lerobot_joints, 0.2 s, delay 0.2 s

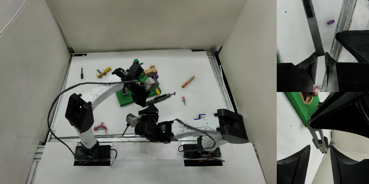R joints 83 84 47 -9 62 -36, 191 -24 179, 91 23 -33, 37 -12 92, 38. L joints -40 100 86 -58 34 24, 226 13 173, -14 -59 -79, -91 -24 34, 15. Camera -191 23 964, 53 2 -85, -1 -100 -3
{"right_j1.pos": 83.3, "right_j2.pos": 83.6, "right_j3.pos": 47.4, "right_j4.pos": -9.3, "right_j5.pos": 61.6, "right_j6.pos": -36.0, "right_grip.pos": 43, "left_j1.pos": -39.8, "left_j2.pos": 100.1, "left_j3.pos": 86.4, "left_j4.pos": -57.8, "left_j5.pos": 33.5, "left_j6.pos": 24.3, "left_grip.pos": 17}

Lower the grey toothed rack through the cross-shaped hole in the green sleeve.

{"right_j1.pos": 83.3, "right_j2.pos": 83.6, "right_j3.pos": 47.4, "right_j4.pos": -9.3, "right_j5.pos": 61.6, "right_j6.pos": -36.0, "right_grip.pos": 43, "left_j1.pos": -39.8, "left_j2.pos": 99.3, "left_j3.pos": 86.2, "left_j4.pos": -57.7, "left_j5.pos": 34.1, "left_j6.pos": 23.9, "left_grip.pos": 0}
